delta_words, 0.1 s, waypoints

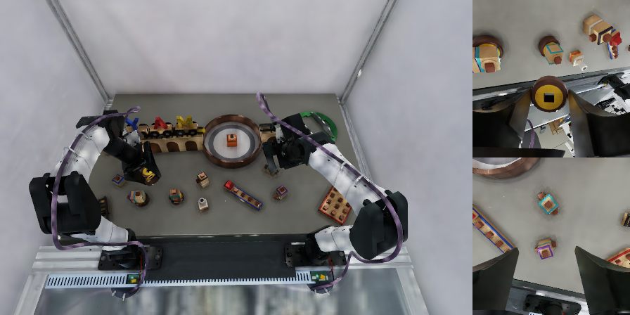R 172 757 464, -15 87 47, 94 -1 33, 84. L -276 753 411, 43 90 4, 86 -42 29, 52. Camera 902, 1 84 54, 100 -2 0

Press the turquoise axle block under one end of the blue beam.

R right 3 up 10 away 7 tipnear 11 ccw 11 tipright 11 close 10 L left 1 tipaway 0 close 41
